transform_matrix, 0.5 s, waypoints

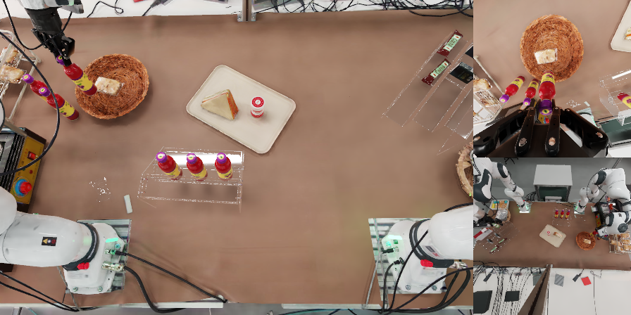R 550 72 282, -31 13 -94, -40 -92 0, 29. Camera -34 -499 1008, 33 3 -94, 0 -100 -3
matrix: 0.860 -0.401 -0.315 0.550 -0.378 -0.916 0.134 0.072 -0.342 0.003 -0.940 0.282; gripper: 0.029

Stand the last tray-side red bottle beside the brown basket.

matrix: 0.810 -0.505 -0.298 0.616 -0.475 -0.863 0.171 0.211 -0.344 0.003 -0.939 0.289; gripper: 0.000
